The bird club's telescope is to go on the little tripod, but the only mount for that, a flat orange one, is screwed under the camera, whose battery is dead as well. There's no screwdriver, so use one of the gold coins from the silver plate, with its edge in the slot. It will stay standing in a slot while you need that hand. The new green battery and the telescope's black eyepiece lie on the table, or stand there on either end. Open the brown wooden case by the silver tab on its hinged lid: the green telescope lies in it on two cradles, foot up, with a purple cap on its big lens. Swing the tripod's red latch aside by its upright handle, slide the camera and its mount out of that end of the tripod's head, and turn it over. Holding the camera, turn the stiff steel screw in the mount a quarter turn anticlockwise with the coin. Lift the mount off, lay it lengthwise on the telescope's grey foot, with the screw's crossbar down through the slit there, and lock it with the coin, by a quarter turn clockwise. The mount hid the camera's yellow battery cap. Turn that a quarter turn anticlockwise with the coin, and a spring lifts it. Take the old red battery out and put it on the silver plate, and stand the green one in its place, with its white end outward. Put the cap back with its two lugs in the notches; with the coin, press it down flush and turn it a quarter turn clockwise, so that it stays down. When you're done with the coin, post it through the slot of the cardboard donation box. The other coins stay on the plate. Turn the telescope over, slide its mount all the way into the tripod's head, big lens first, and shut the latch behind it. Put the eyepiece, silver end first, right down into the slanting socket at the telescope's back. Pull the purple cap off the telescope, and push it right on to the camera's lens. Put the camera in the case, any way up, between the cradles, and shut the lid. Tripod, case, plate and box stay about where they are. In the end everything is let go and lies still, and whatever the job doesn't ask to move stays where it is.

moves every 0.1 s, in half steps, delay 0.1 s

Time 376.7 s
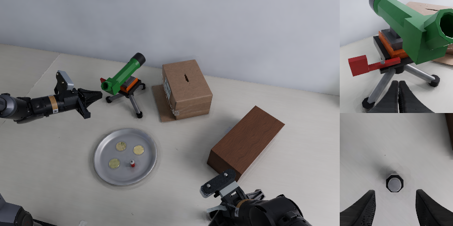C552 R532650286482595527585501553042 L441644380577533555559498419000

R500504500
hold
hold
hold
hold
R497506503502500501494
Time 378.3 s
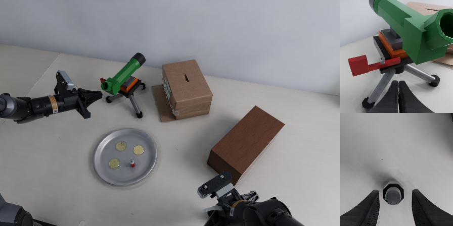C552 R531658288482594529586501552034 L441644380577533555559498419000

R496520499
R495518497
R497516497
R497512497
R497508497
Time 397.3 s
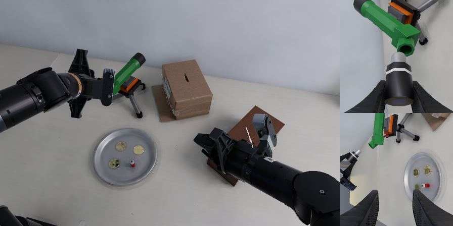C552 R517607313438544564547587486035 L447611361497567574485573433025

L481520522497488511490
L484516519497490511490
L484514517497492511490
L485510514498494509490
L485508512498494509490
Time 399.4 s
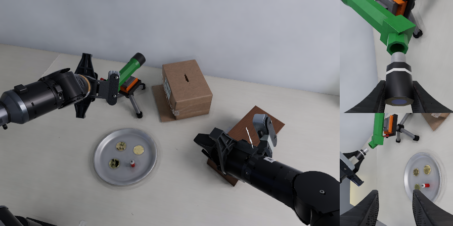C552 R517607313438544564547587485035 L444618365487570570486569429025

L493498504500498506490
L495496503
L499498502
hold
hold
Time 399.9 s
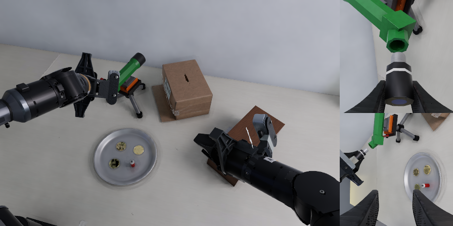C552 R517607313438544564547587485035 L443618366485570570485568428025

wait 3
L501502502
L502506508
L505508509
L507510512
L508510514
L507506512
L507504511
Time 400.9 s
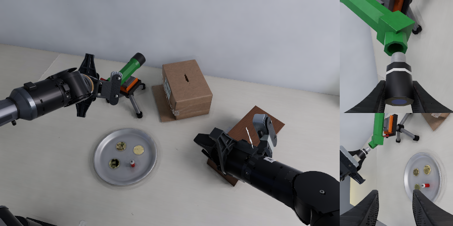C552 R517607313438544564547587485035 L444620368483570569483567428025

L506500509
L506500507
L505498505
L505498503
L505498503
L505498503
L505498503
L505498503
L503498503
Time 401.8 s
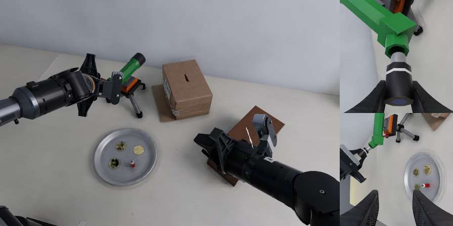C552 R517607313438544564547587485035 L444620368484570570484568428025

hold
hold
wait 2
L502502499
L502502501
L503504503
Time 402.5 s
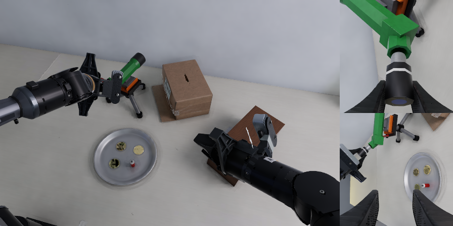C552 R517607313438544564547587485035 L444620369484570570485568429025

L505508505
L506510509
L507512511
L509512512
L509512512
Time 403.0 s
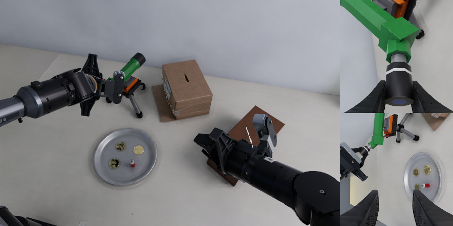C552 R517607313438544564547587485035 L445622370484570570485568428025

L506508509
L506506507
L506508509
L505508509
L504506507
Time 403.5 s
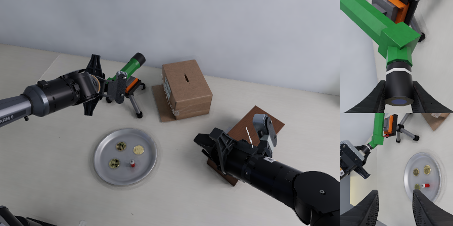C552 R517607313438544564547587485035 L446624372484570570485568428025

L503504503
L503504503
L505504503
L504504501
L504504501
L504504501
L504504501
L504504501
L502504501500502500522
L502504501500502500522
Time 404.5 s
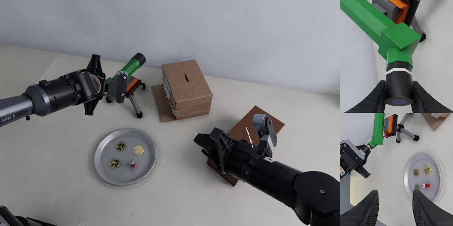C552 R517607313438544564547587485035 L446624372484570570485568429028

L502502501500502500514
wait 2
L497500497
hold
L501494489
L504488482
L505470465
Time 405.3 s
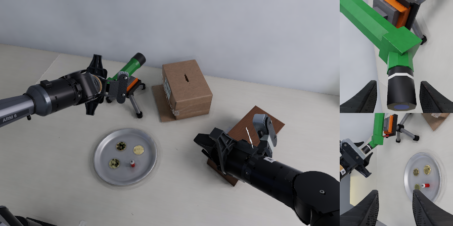C552 R517607313438544564547587485035 L447624373486569570484569429046

L505454449
L504444439
L504444437
L501456448
L497466457
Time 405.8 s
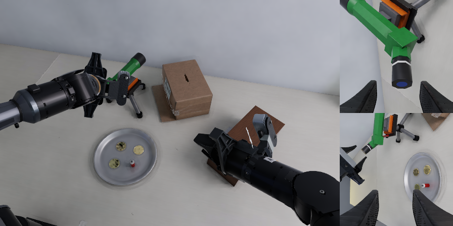C552 R517607313438544564547587485035 L450615363486569571484570430046

L495482472
L495490481
L496494486
L495494489
L495496489
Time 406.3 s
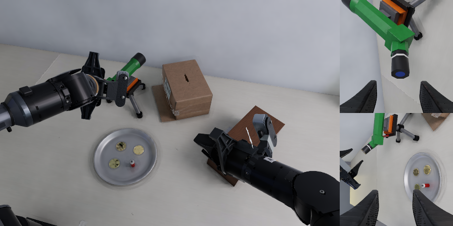C552 R517607313438544564547587485035 L450613361485569571484569430046

L495496489
L495496489
L495496489
L495496489
L495496491
L497498495
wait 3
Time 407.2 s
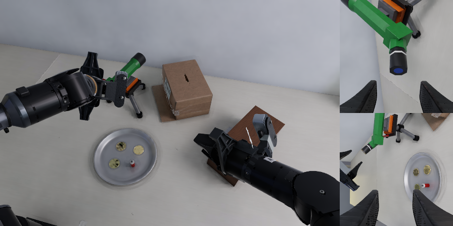C552 R517607313438544564547587485035 L449612360484569570485569429046

hold
hold
hold
hold
hold
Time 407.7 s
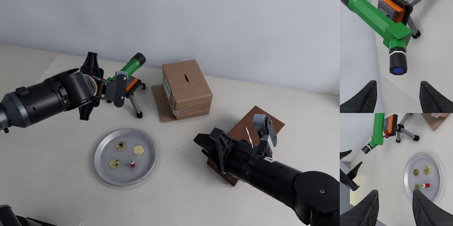C552 R517607313438544564547587485035 L449612360485569570484569429046

hold
hold
hold
hold
hold
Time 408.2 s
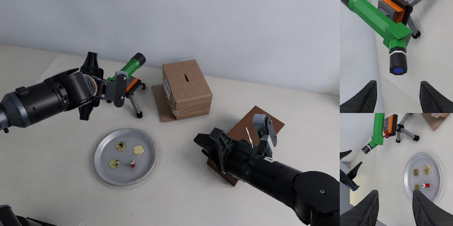C552 R517607313438544564547587485035 L450612360485569570484569429046

hold
hold
hold
hold
hold
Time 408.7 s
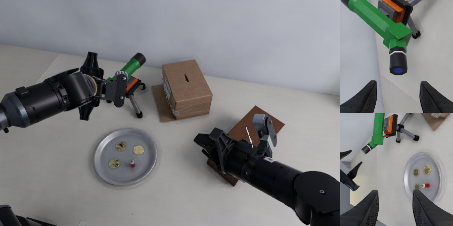C552 R517607313438544564547587485035 L450612360485569570484569429046

done
